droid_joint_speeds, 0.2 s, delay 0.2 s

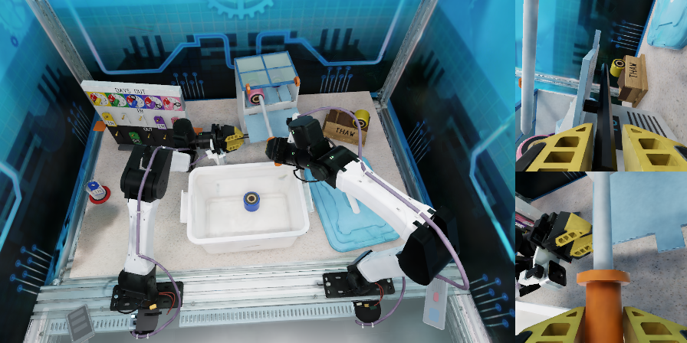R joints 33 78 66 -26 -2 40, 335 -76 235, 64 47 -61, 12 -85 -52, 21. L joints -14 135 78 67 74 70, 451 23 145, 2 -100 3, -20 -4 -98, 18. Camera -183 2 945, 53 -3 -85, -5 -100 0

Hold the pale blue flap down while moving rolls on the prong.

[-0.01, 0.03, -0.01, 0.04, 0.00, 0.00, 1.00, 0.00, 0.00, 0.00, 0.00, 0.00, 0.00, 0.82]
